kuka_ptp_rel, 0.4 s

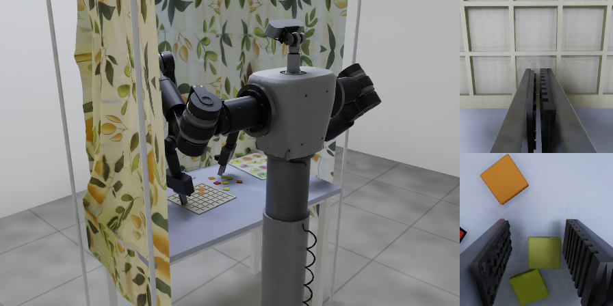R joints 138 -88 -115 -69 25 96 -10, 558 -137 32, 23 17 -96, 58 -81 -1, 35. L joints -28 100 77 -104 146 11 103, 424 181 21, 3 -24 -97, -99 -10 0, 3. Camera -1028 1153 875, 72 -61 -34, -65 -76 0

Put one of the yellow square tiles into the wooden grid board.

R: PTP_REL {A1 -0.86, A2 0.60, A3 -0.05, A4 0.31, A5 0.13, A6 -1.24, A7 -0.57}
R: GRIP(34.2)
L: GRIP(1.3)
